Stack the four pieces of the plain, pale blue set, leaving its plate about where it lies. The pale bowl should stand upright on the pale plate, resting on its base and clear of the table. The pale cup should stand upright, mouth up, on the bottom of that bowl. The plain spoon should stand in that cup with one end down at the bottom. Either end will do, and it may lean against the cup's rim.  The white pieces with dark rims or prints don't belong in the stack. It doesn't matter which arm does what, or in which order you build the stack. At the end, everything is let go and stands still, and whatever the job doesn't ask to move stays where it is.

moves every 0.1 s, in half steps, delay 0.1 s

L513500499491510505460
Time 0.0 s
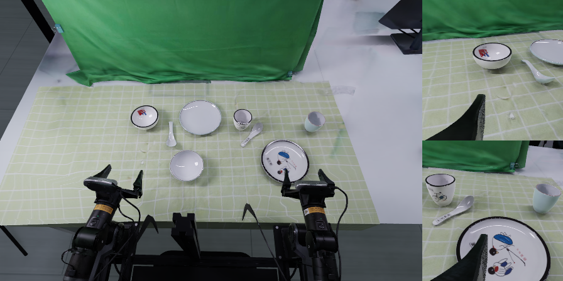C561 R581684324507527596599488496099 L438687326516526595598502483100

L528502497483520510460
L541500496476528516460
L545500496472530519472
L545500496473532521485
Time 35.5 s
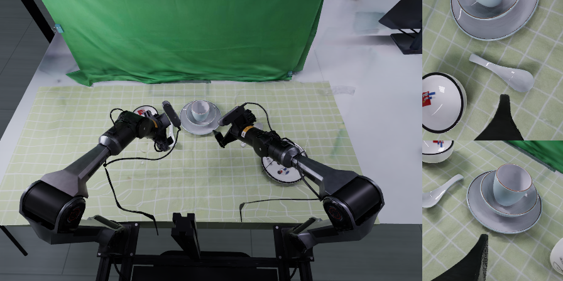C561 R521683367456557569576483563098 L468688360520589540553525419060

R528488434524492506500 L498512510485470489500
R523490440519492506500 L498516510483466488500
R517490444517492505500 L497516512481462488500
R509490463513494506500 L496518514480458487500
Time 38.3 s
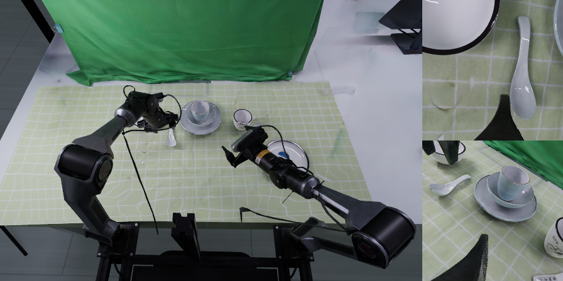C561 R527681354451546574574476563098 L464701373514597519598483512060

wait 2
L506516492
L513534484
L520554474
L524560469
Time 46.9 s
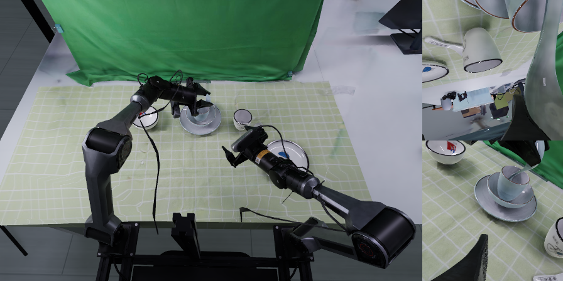C561 R527681354451546574574476563098 L505685395579556526484477596038

L499528502
L499528502
L499530502
L499532502
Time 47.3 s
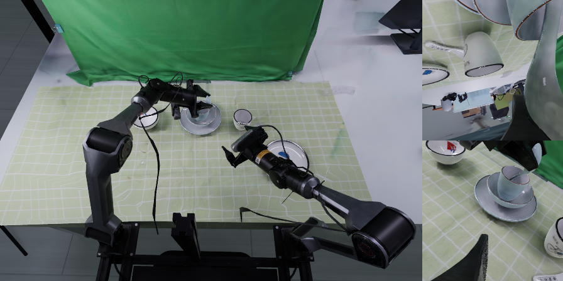C561 R527681354451546574574476563098 L505687395579556526484477596038

L499528502
L499522502
L499516502
L499514502
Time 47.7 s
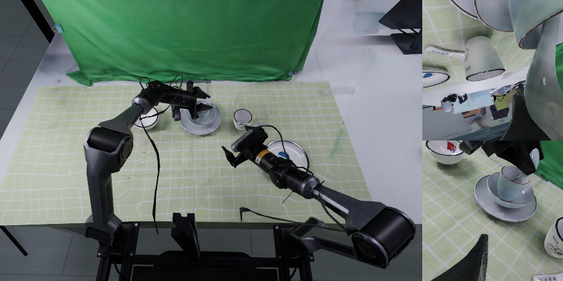C561 R527681354451546574574476563098 L505689395579556526484477596038

L499514502
L499512502
L500508500
L503504499
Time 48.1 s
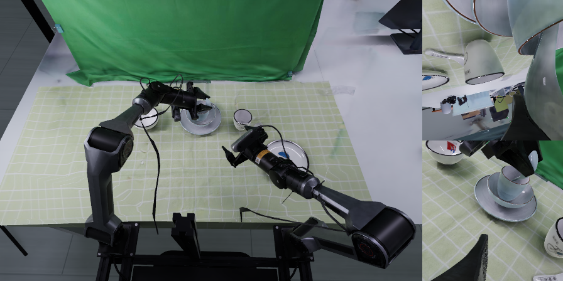C561 R527681354451546574574476563098 L505690395578556527484477596038

hold
hold
hold
hold
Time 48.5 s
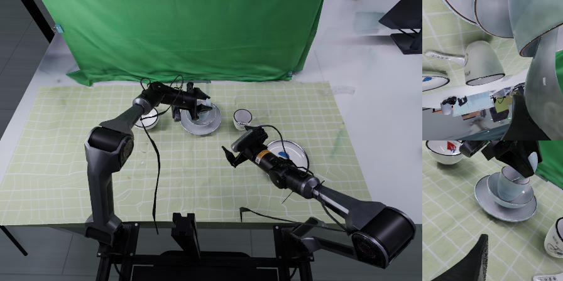C561 R527681354451546574574476563098 L505691395578556527484477596038

hold
L500500500500500500528
L500500500500500500528
L500500500500500500523
hold
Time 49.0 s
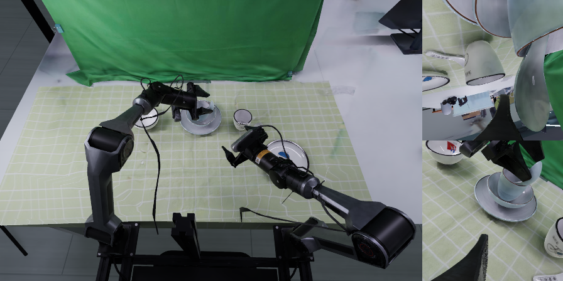C561 R527681354451546574574476563098 L505691395578556527484477596064

hold
hold
hold
L482484497
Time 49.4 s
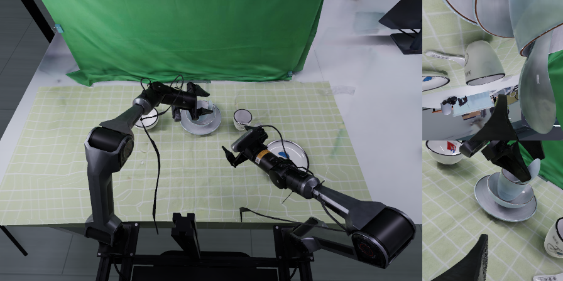C561 R527681354451546574574476563098 L505690395578556527484477596064

L465468490
L451446483
L441432481
L440418477497502501534
L443412471497502501534
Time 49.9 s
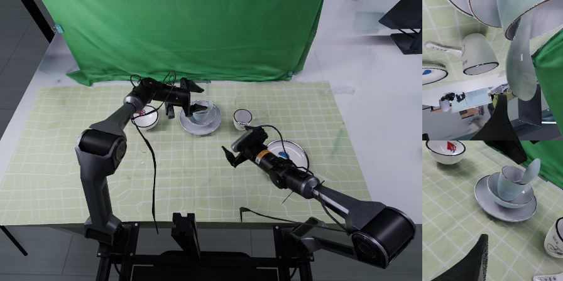C561 R527681354451546574574476563098 L498681394578555528483475595079

L453420473497502501520
L463428480
L477454488
L486478492
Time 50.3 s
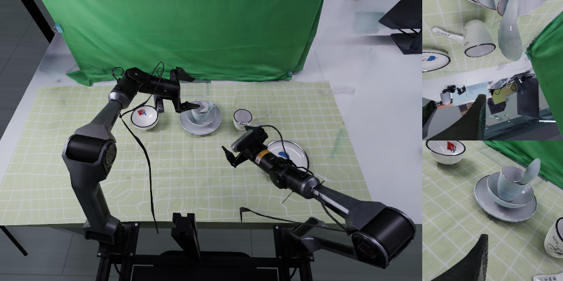C561 R527681354451546574574476563098 L492669391579555528483476596098

L490490493
L492494494
L491494496
L493494497
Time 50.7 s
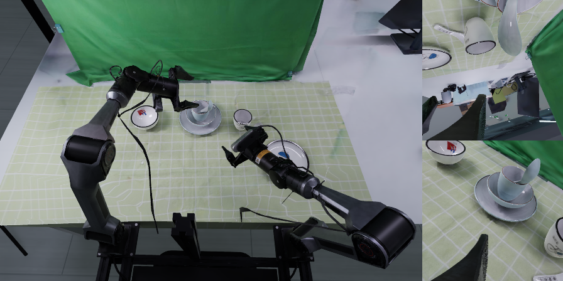C561 R527681354451546574574476563098 L492669391579555527483476596098

L493494497
L496494498
L498496499
hold
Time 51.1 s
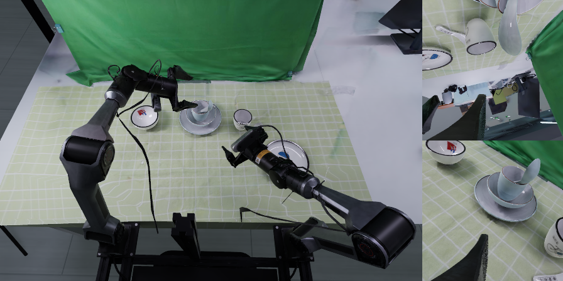C561 R527681354451546574574476563098 L491668391578556527484476596098

hold
hold
hold
hold
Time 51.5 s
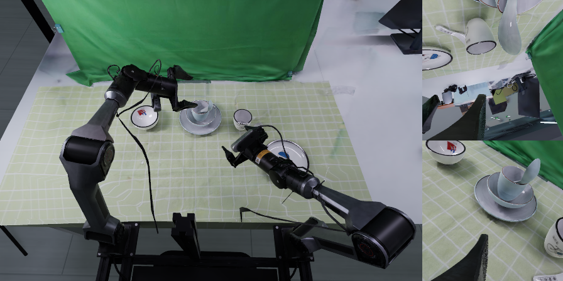C561 R527681354451546574574476563098 L491668391578556527484476596098

hold
hold
hold
hold
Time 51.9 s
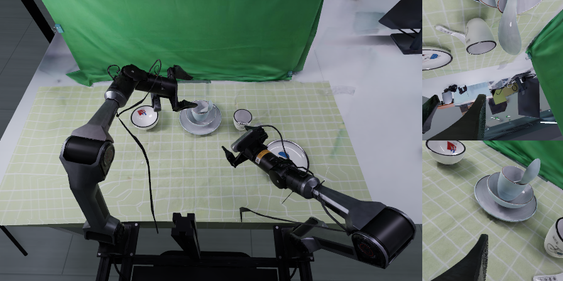C561 R527681354451546574574476563098 L491668391578556527484476596098

hold
hold
hold
hold
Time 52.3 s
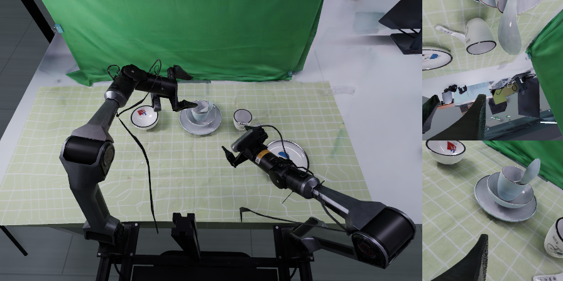C561 R527681354451546574574476563098 L491668391578556527484476596098

done
